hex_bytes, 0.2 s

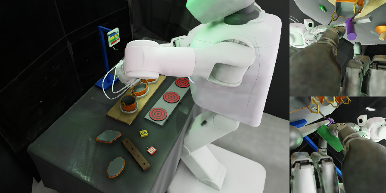R 30 741 1079, -49 56 -67, 84 7 -55, 16, tips -41 -84 196, -40 -108 195, -24 -79 95, -4 -82 90, 15 -87 80. L -55 722 995, 36 82 45, -70 -9 71, 32, tips -47 76 196, -45 117 196, -25 78 98, -4 80 93, 15 85 83. Camera 870, -1 68 73, 100 2 0

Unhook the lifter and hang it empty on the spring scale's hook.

800800800800800800FFF8008008008008008008008008008008008008008008007F67FE82B800800800A29800800800800800800800800800800800800800800800
